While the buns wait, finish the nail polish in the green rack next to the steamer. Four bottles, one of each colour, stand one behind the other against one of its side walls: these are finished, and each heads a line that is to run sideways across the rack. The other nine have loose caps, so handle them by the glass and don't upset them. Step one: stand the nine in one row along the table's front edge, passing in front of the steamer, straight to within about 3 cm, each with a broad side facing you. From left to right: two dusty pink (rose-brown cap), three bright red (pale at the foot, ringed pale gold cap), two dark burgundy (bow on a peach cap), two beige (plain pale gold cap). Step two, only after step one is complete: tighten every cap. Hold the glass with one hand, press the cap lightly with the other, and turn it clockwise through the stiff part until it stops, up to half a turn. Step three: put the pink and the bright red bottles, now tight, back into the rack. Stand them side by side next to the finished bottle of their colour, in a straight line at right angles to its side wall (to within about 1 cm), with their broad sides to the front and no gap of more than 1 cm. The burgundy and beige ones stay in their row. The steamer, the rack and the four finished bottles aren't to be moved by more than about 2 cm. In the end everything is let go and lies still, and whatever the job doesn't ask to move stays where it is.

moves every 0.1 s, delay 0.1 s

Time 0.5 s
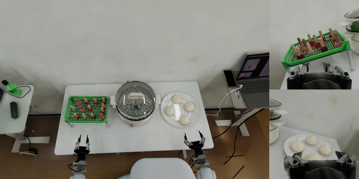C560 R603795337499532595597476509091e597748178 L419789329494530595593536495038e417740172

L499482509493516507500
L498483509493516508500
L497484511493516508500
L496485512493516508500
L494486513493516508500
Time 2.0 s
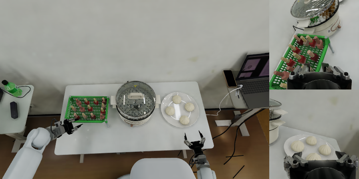C560 R603795337499532595597476509091e597748178 L416774349545573552533541415034e372699222

L489500517492515508500
L489501517492515508500
L489502516492515508500
L488503516492515508500
L488502517492515508500
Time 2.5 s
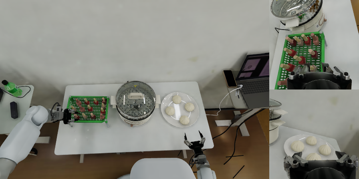C560 R603795337499532595597476509091e597748178 L413773357547584527501530405034e374679251

L489501518492515508500
L489501518492515507500
L489501518492515507500
L489502519493515508500
L491501519493515508500
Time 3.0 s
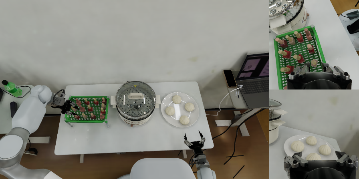C560 R603795337499532595597476509091e597748178 L410773365540592501470514406034e386671278

L491501517494513507500
L493501513496509504500
L494501510498505503500
L495501509498503502500
L497500509498503501500
